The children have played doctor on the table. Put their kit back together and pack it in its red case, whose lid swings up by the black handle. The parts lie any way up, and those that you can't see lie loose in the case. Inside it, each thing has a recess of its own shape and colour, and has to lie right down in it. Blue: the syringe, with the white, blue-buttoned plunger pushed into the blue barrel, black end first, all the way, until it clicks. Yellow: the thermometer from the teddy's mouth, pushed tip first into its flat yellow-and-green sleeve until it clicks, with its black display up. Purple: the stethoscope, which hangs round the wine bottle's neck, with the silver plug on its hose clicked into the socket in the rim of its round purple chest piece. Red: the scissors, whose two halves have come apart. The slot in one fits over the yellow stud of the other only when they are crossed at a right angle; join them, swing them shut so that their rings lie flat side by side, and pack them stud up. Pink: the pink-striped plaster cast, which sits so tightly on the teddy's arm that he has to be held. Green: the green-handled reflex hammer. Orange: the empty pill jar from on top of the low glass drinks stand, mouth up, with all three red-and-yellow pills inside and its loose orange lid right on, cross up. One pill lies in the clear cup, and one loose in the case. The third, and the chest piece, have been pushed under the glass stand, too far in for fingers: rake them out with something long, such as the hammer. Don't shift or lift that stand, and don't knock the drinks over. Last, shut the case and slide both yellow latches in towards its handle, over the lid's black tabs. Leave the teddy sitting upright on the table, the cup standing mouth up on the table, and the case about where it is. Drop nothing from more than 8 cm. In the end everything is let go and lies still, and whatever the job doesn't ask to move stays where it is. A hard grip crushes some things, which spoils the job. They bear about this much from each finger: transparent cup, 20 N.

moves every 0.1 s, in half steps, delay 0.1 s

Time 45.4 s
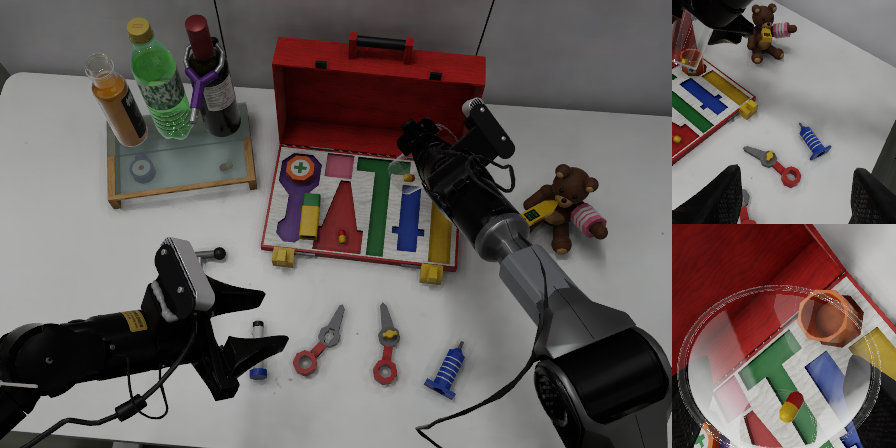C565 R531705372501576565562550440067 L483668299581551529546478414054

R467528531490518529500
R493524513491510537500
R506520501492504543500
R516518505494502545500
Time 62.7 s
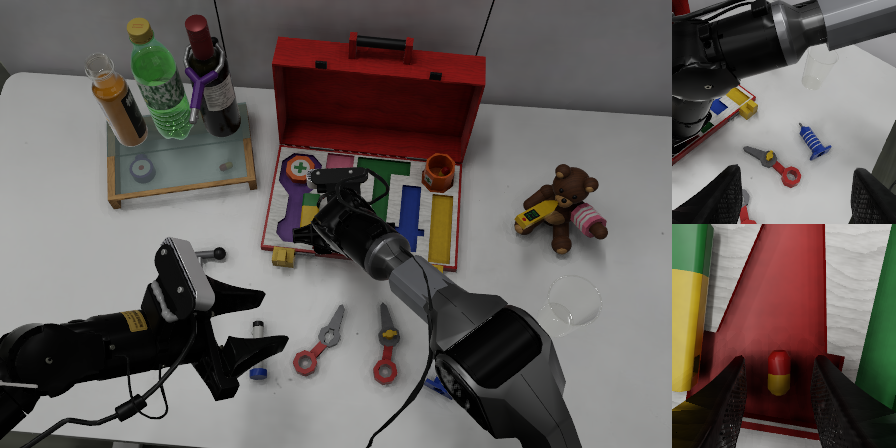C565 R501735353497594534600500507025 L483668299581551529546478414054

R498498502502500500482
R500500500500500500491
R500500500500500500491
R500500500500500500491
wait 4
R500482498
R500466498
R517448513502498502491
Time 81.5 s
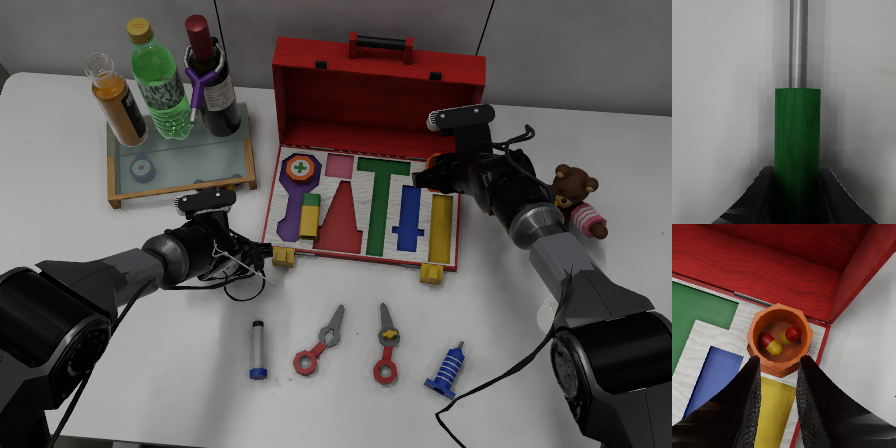C565 R540716373487581557598501521018 L458737341495596527598500517020

L505504461
L503502468
L501502470
L503502470
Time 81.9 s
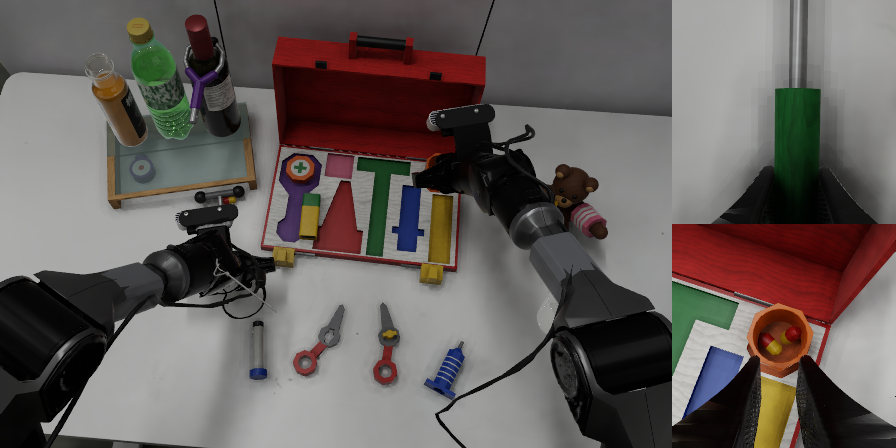C565 R540716373487581557598501521018 L459737336495596527598500517020

L502504472
L502504472
L502504472
L502504474
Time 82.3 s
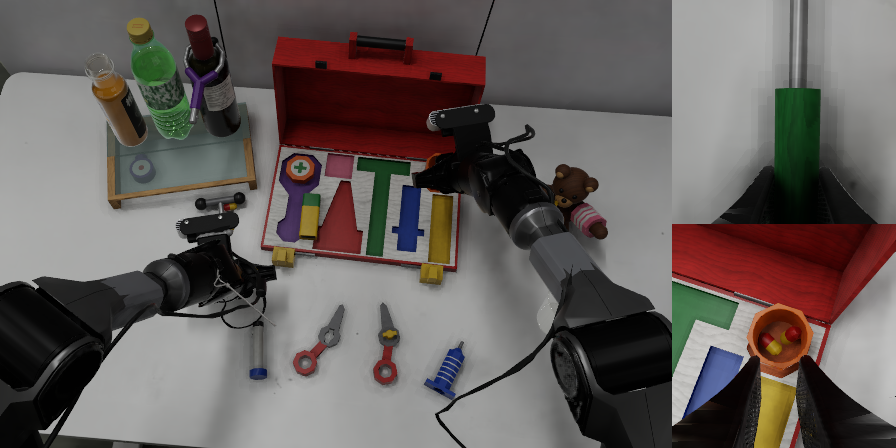C565 R540716373487581557598501521018 L459737333495596527598500517020

L500504480
L499504484
L497502488
L497502488
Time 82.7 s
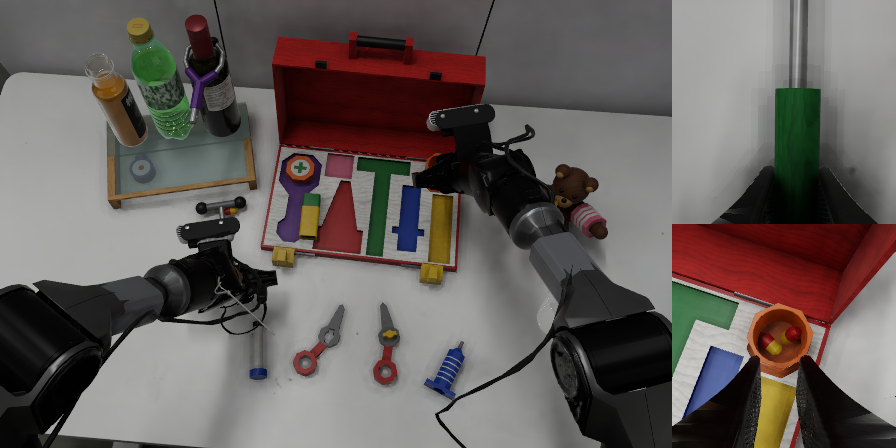C565 R540716373487581557598501521018 L459737332495596527598500518020

L497502488
L497504488
L499502492
L499502494
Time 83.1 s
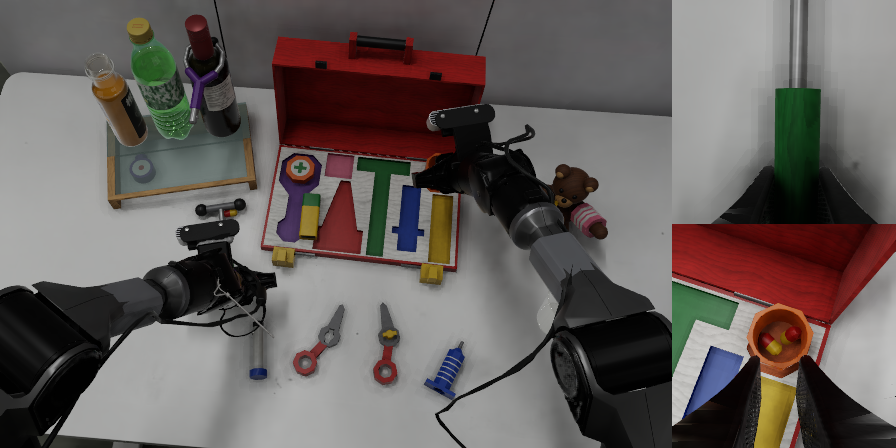C565 R540716373487581557598501521018 L459738331495596527599500517020

hold
hold
hold
hold
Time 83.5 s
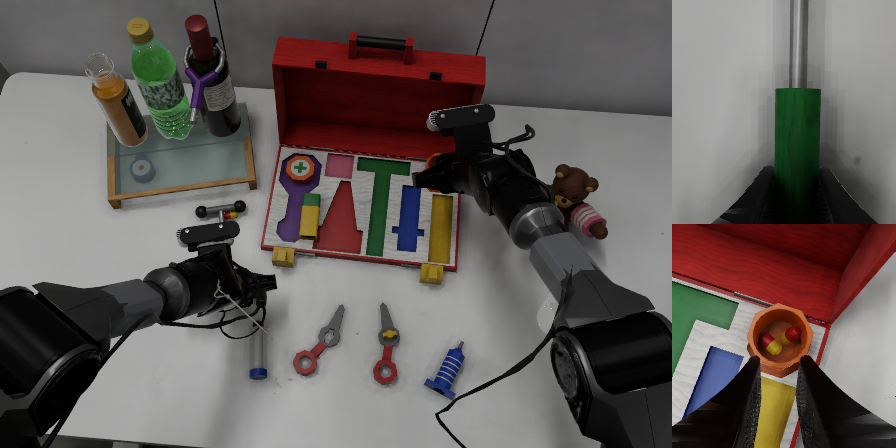C565 R540716373487581557598501521018 L459738330495596527599500517020

hold
L494500505
L487500507
L485496509
L485490509
L489480509
L492474505
L494466503
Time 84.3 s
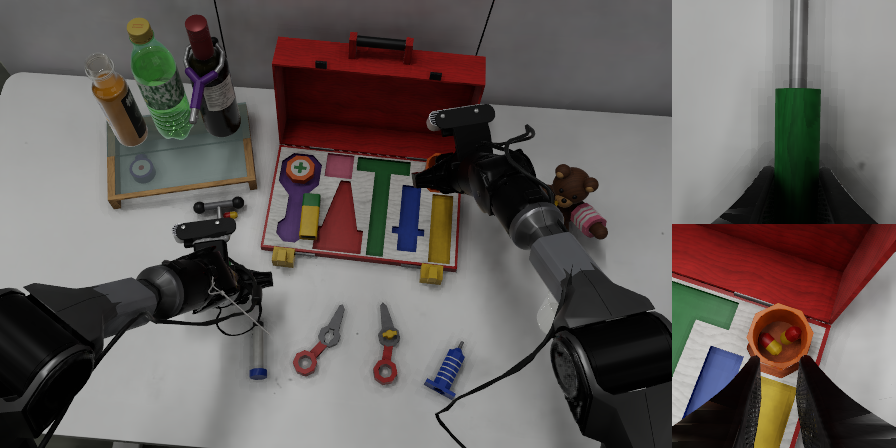C565 R540715373487581557598501521018 L458736331496596528599500515020

L496458502
L481468488496498500490
L467480471
L446494455494498501490
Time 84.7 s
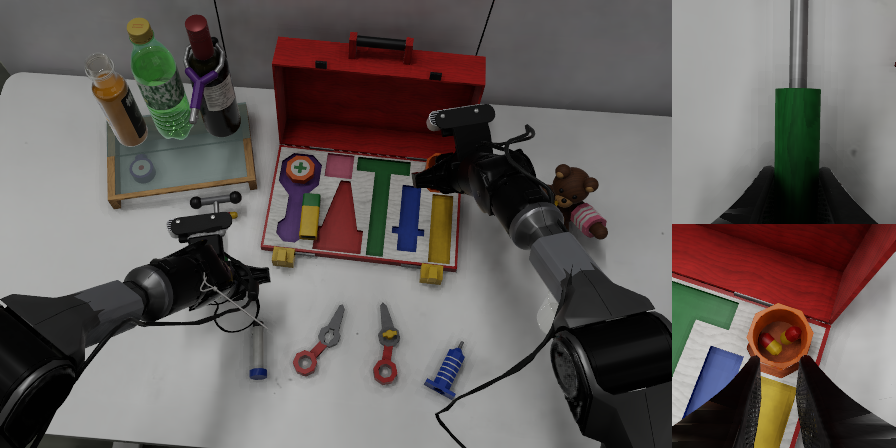C565 R540715373487581557598501521018 L457730330497596527599499515020

L427502444492498503490
L441502495498498502490
L466502549504498500490
L487516555506498497490
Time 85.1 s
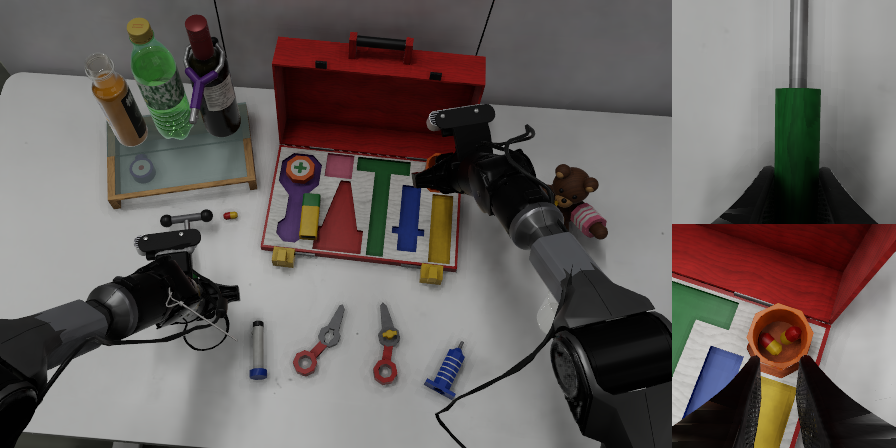C565 R540715373487581557598501521018 L447730324494597524599502517020

L497532538
L500534518
L499528512
L499520506
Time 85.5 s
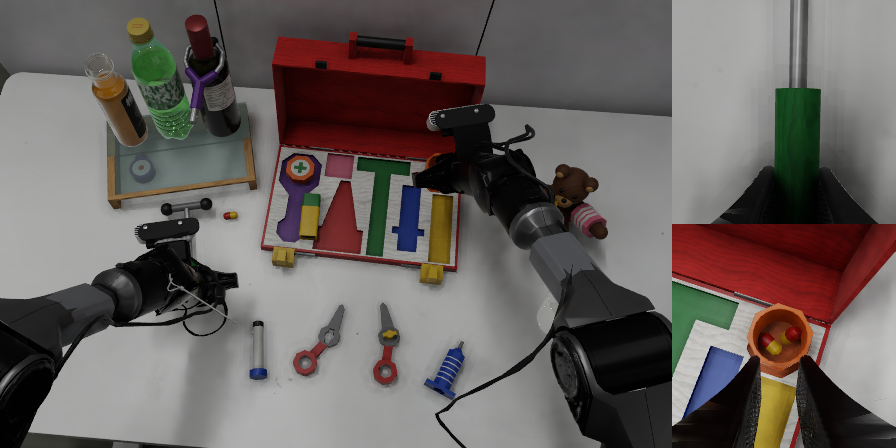C565 R540715373487581557598501521018 L447734329495596526599501516020

L496516504
L496512502
L494510503
L494508501
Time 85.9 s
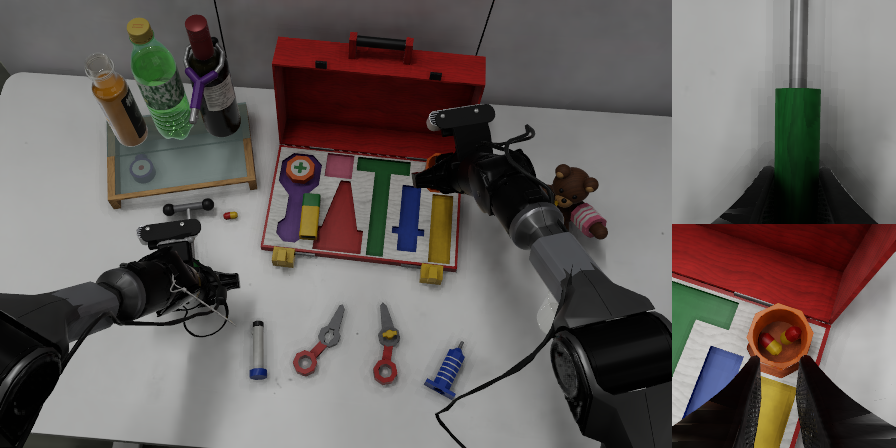C565 R540715373487581557598501521018 L447735330495596527599500516020

L496508500
L496506502
L496506502
L496504502
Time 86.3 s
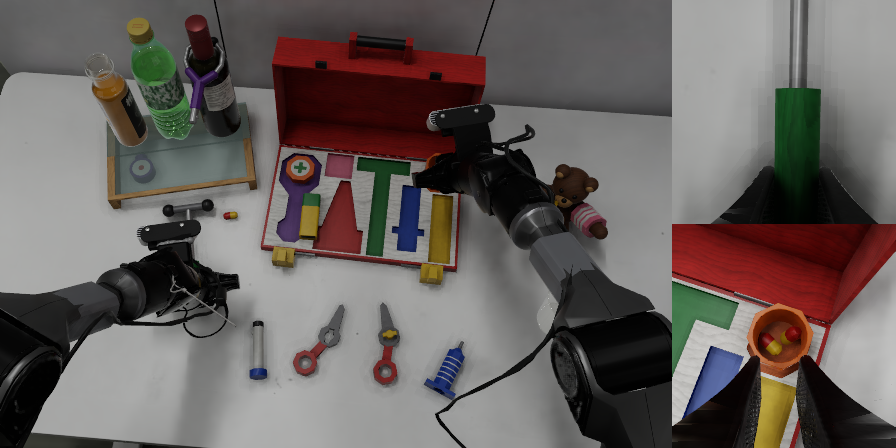C565 R540715373487581557598501521018 L447736330495596526599500517020

L498502502
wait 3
L502502502
L502506500
L502508500
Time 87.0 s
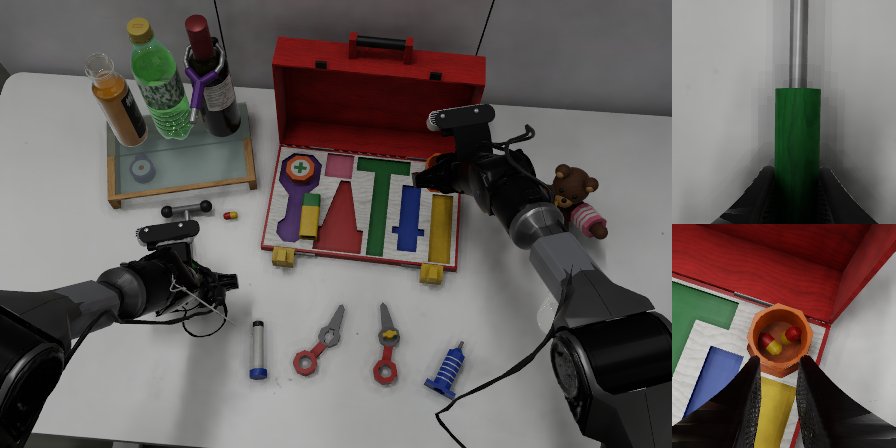C565 R540715373487581557598501521018 L446737330495596526599501517020

L502508502502498500490
L502506500
L502504498
L497502506
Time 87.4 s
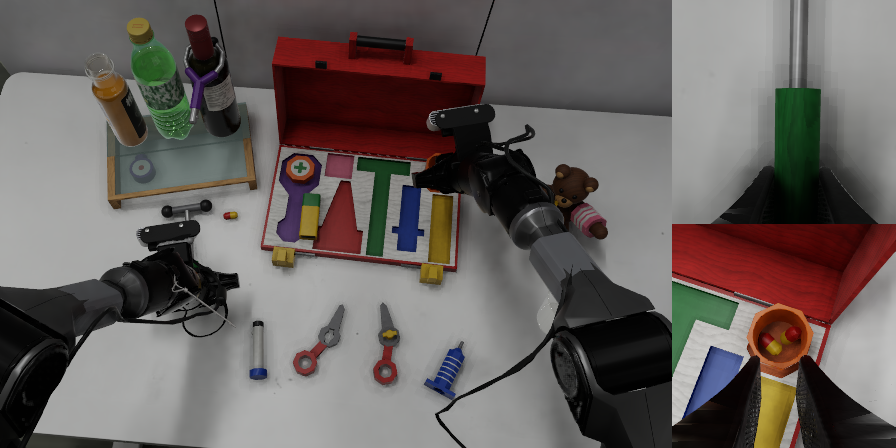C565 R540715373487581557598501521018 L446738330495596527598500518020

L493500515
L494500523
L496498528
L497496534
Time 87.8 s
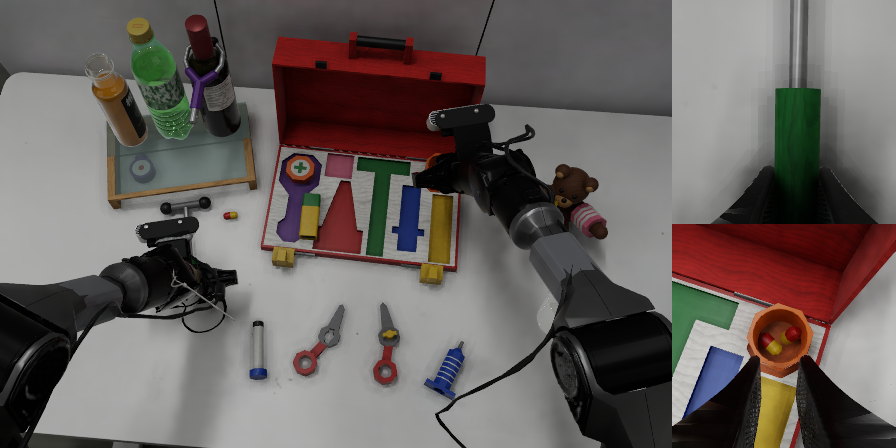C565 R540715373487581557598501521018 L445738332495596527598500518020

L495496539
L492496543
L492498543
L490496543500498502490
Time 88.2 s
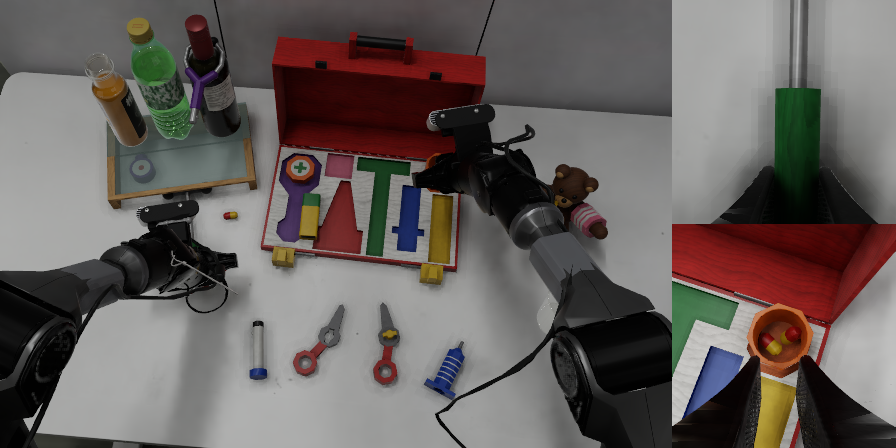C565 R540715373487581557598501521018 L445738339496596528598499517020

L490496541
L490496541
L490496541
L492496541
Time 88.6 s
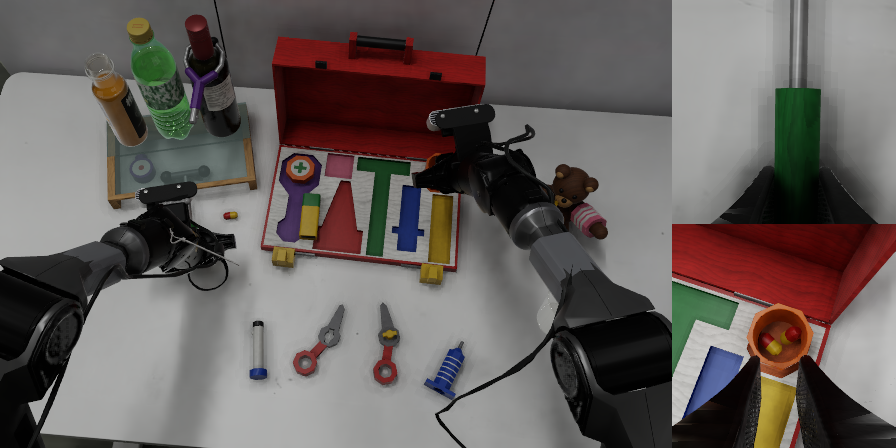C565 R540715373487581557598501521018 L444738347496596528598499518020

L492496541
L492496541
L492496541
L493496535
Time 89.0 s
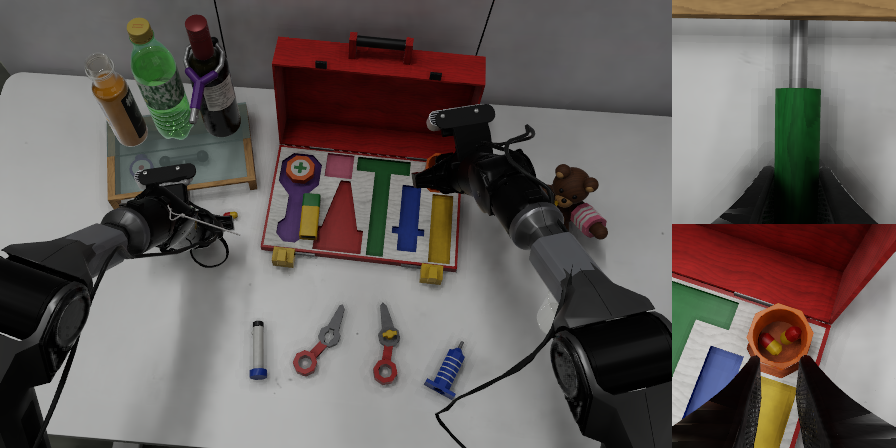C565 R540715373487581557598501521018 L443738354495596528598500518020

L493496531
L494496525
L494496523
L497496514
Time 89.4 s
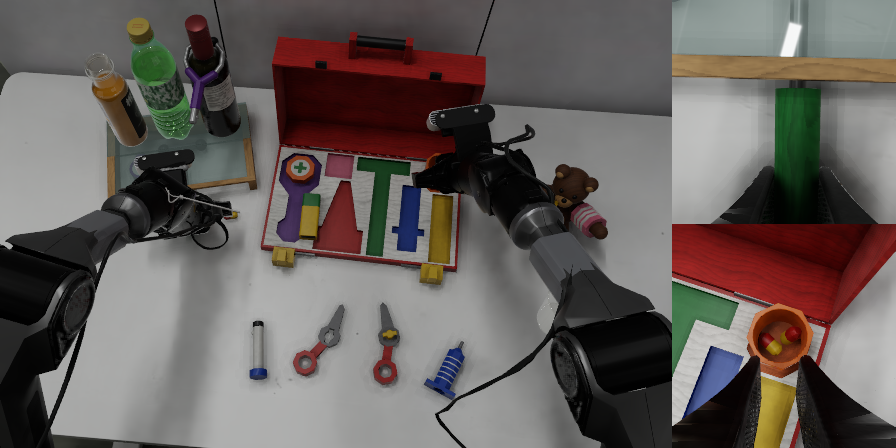C565 R540715373487581557598501521018 L442738359495596528598500518020

L499496506
L490496499
L480496496
L469496495
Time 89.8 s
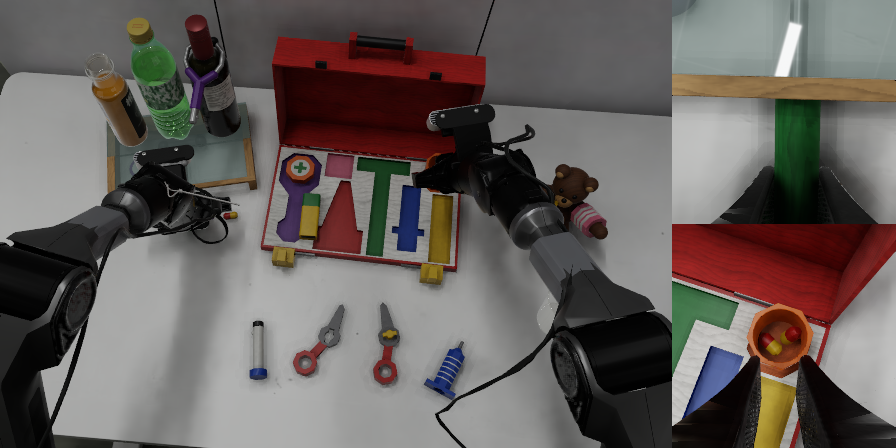C565 R540715373487581557598501521018 L441738360495596527598500518020

L465496491
L467498491
L469498491
L469498491
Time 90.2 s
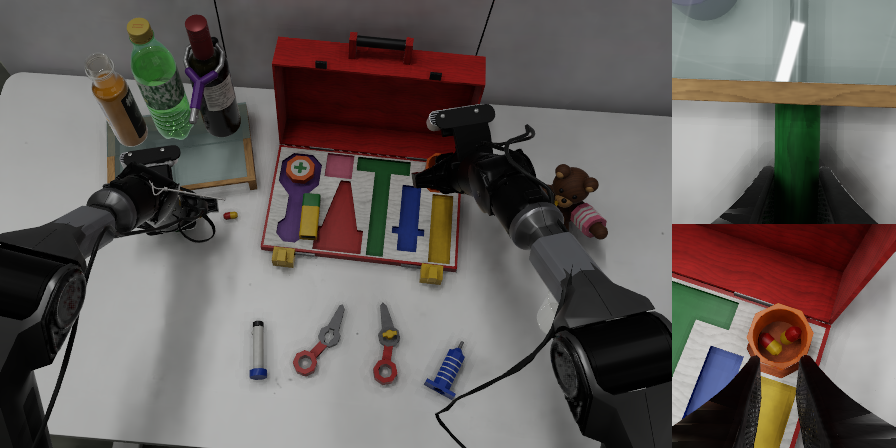C565 R540715373487581557598501521018 L436738360495596527598500518020

L467496491
L477496492
L487496493
L501498486
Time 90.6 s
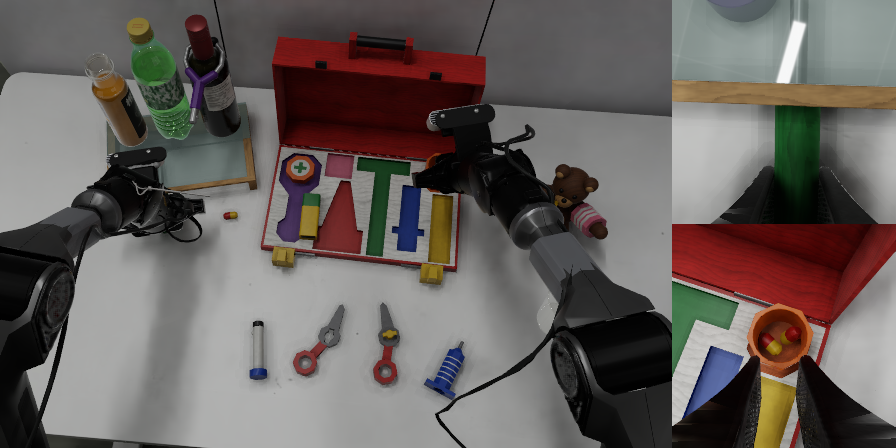C565 R540715373487581557598501521018 L431738359495596527598500518020

L506498477
L508498471
L507498469
L509498465
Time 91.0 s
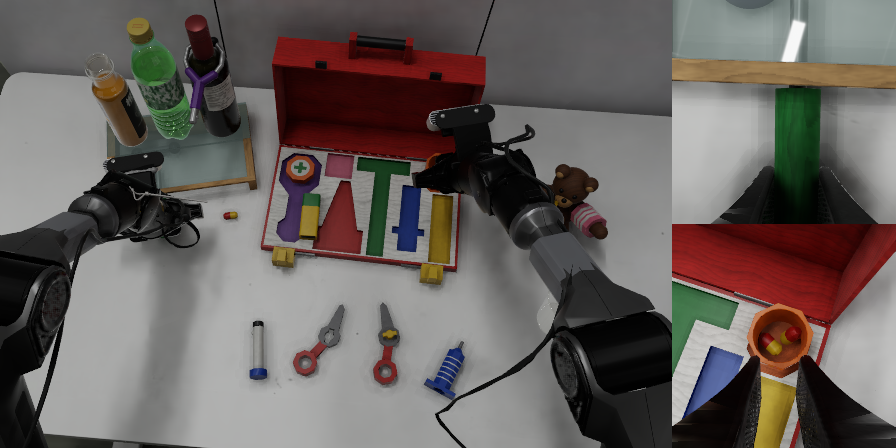C565 R540715373487581557598501521018 L431738357495596527598500519020

L511498461
L512498457
L514500455
L514500453
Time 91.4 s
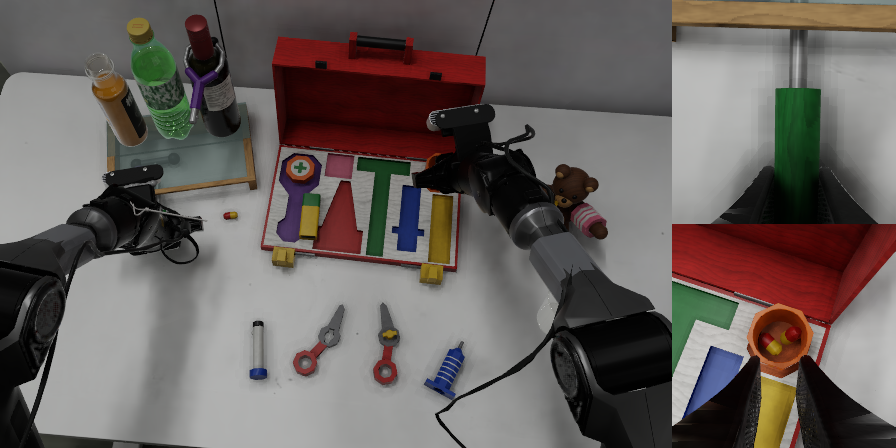C565 R540715373487581557598501521018 L432738351495596527598500519020

L514500453
L514500451
L512500451
L512500451
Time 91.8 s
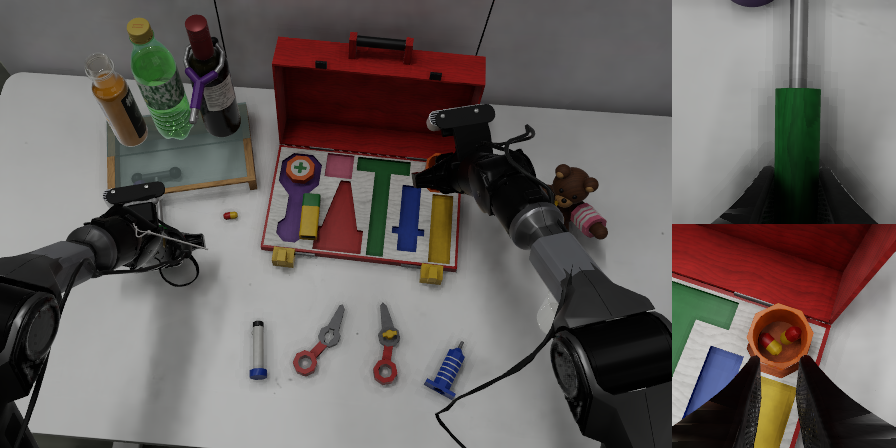C565 R540715373487581557598501521018 L433738344495596527598500519020

L512500451
L512500451
L512500451
L512500453
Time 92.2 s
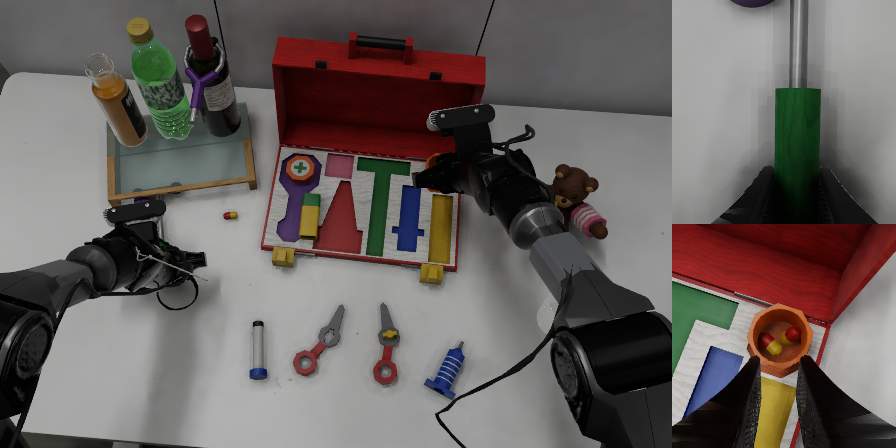C565 R540715373487581557598501521018 L434738337495596527598500519020

L510500457
L509500465
L508500471
L508500473
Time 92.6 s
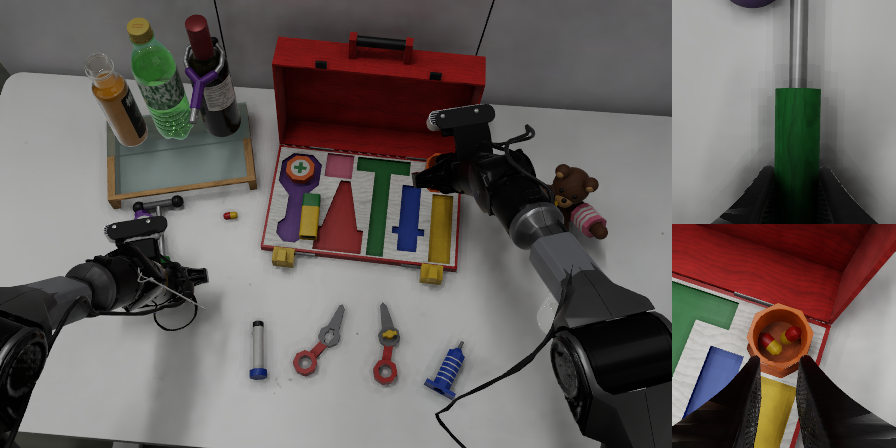C565 R540715373487581557598501521018 L435738332495596527598500519020

L506500473
L506500473
L506500473
L506500477
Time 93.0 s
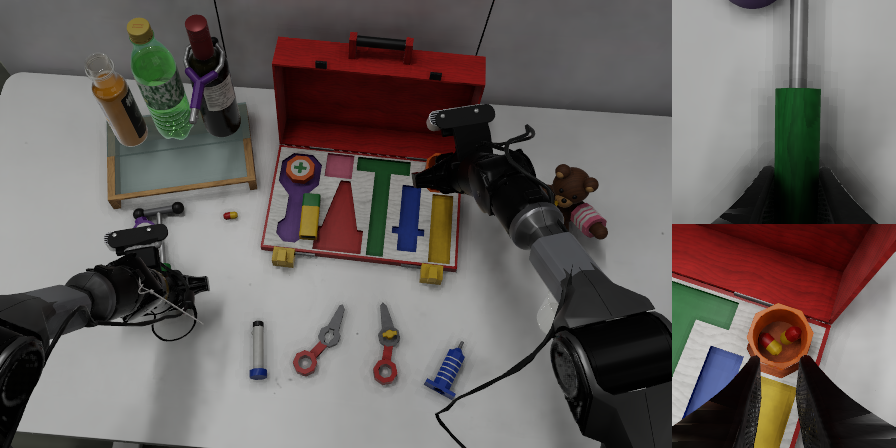C565 R540715373487581557598501521018 L436738329495596528598500519020

L504500482
L503500488
L503500490
L503500492
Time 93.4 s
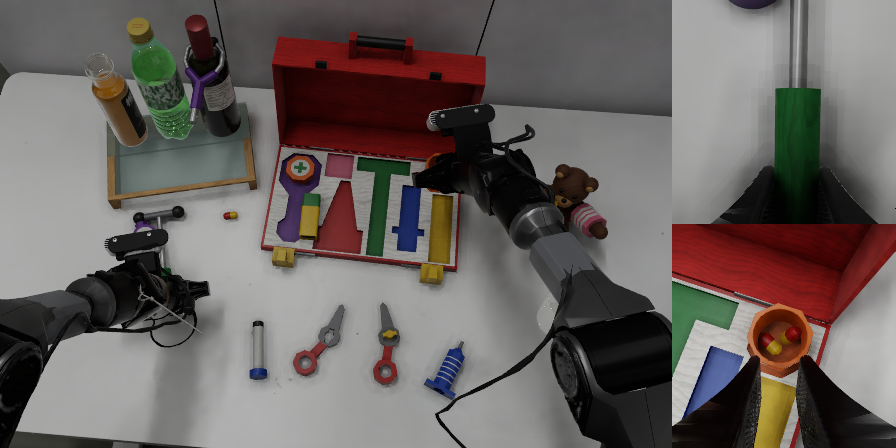C565 R540715373487581557598501521018 L436738328495596528598500519020

L503500492
L501500492
L499500494
hold
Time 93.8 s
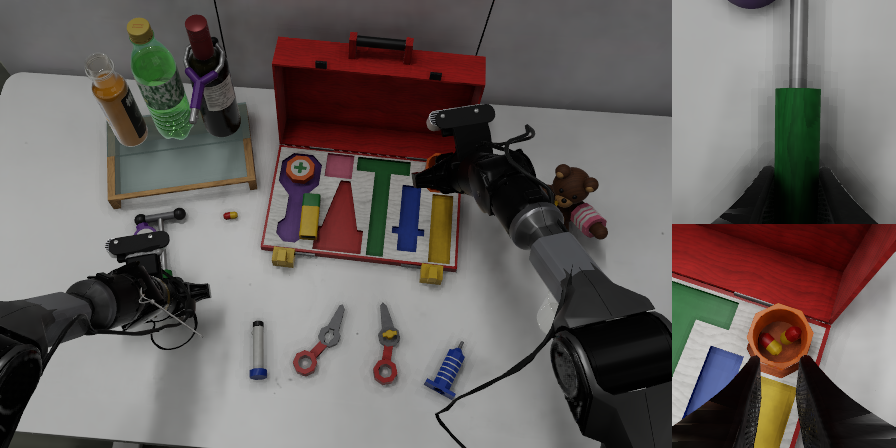C565 R540715373487581557598501521018 L437738327495596528598500519020

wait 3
L503498506
L507498509498500500490
L509494511
L512488517
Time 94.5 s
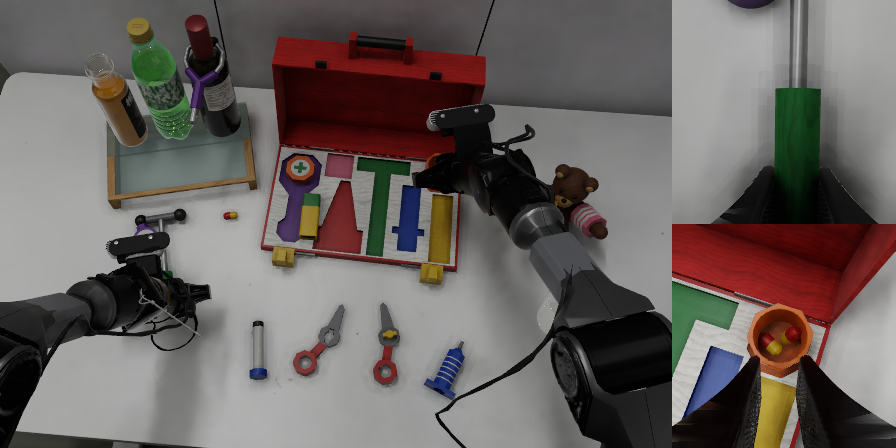C565 R540715373487581557598501521018 L437738327495596527598500519020

L507480513
L505474512
L503462508
L503452510
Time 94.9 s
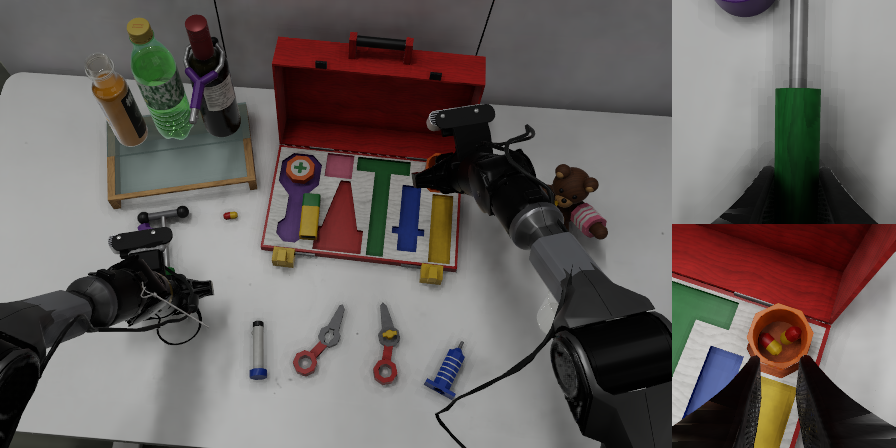C565 R540715373487581557598501521018 L438736327495596526598500518020

R512488477498502500500 L524448502500506502490
R522476456496504500500 L543448492500512502490
R535462423494506499500 L570444476496520504490
R546454402494506499500 L587438462494526505490
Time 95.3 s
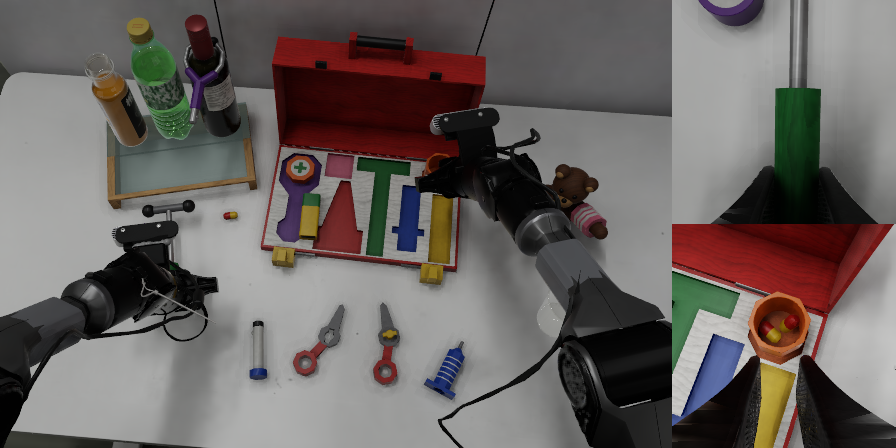C565 R541712368487581557598501521018 L442728326495596526599502514020

R555452389494508499500 L605440485494524505490
R558452385494508499500 L613446510496522502490
R558454385496510498500 L618456540498516500490
R558454383496510498500 L617470550498512500490
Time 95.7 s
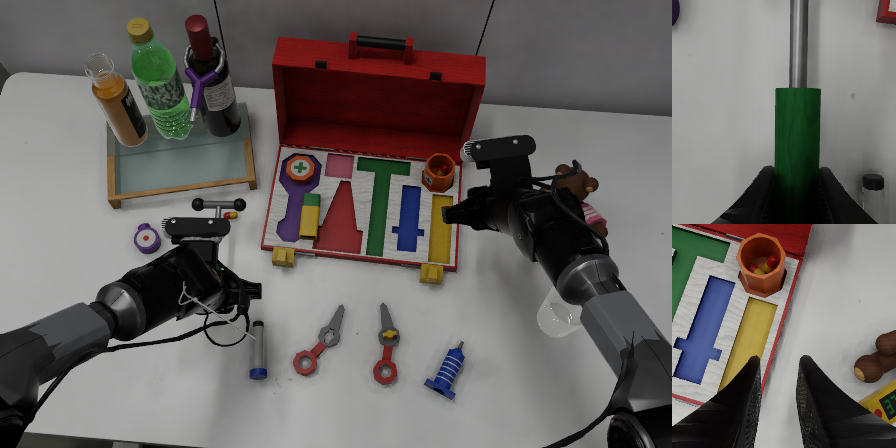C565 R549703351490582556599501517018 L459719324496597525600504500020

R558454385498512498500 L615480556498508500490
R558452387498512498500 L615486558500508498490
R558450387500514500500 L618494560502506498490
R558450387500516500500 L617500558502506498490
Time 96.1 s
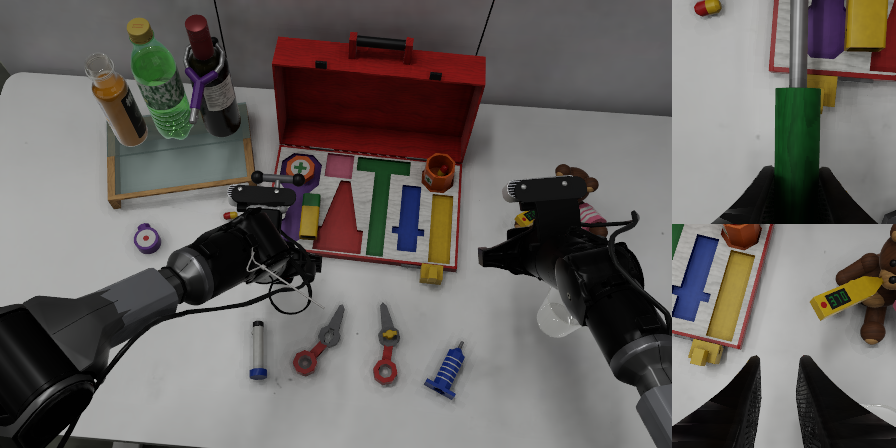C565 R558693332493582557599501511018 L478717334498597526600504495020

R554456383500516500500 L617508556502504496490
R552464379500516500500 L617514554502504496490
R542484388498514500500 L617524550502504496490
R535498399498512500500 L616532546502504496490
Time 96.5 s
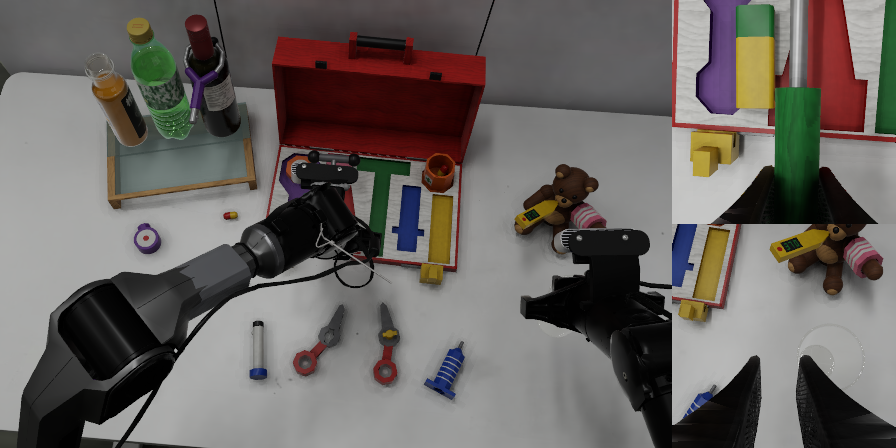C565 R566683313497580560600501503018 L498720343500596527600502492020

R523510424496510500500 L597542536502504496490
R517514442496508500500 L579548527
R509512467496504498500 L546542516
R507510483 L521534510
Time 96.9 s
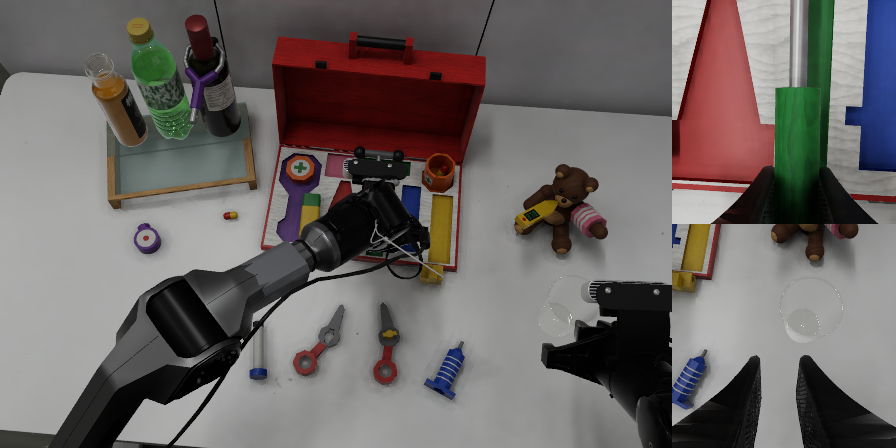C565 R570683301500580561600501499018 L513728349502596528600501491020

R503508494 L506520505
R504508496 L507508507
R504508496 L507500507
R504508496 L507498507
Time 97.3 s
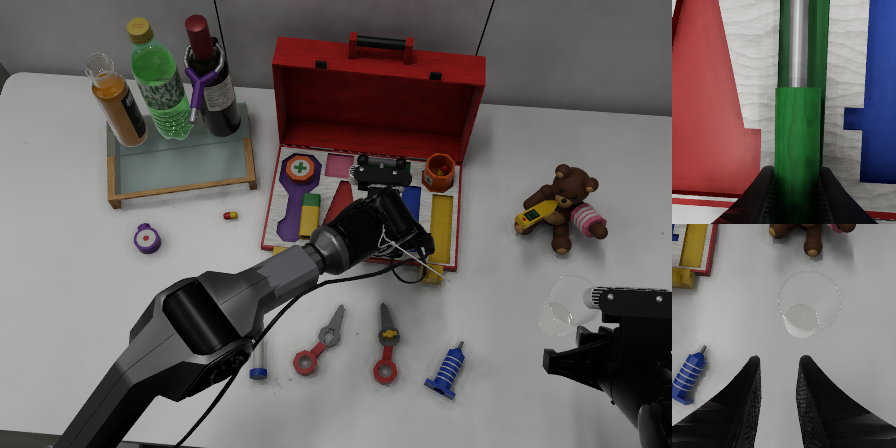C565 R570683300500580560600501498018 L514733349500596527599502490020

R504506498 L507496507503500494490
R502504498 L507496509503500494490
L507494507
L505490508
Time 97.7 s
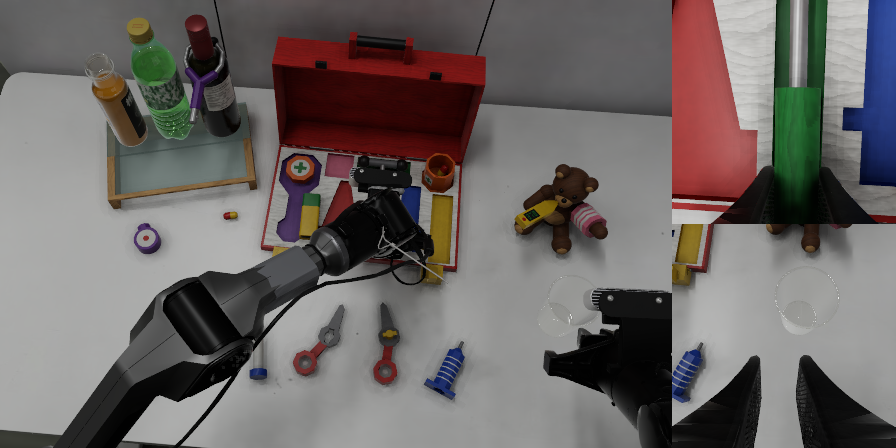C565 R571684300501580559600501498018 L514734349501596527599502490020

L503492506
L501492506
L501494506
L500494504
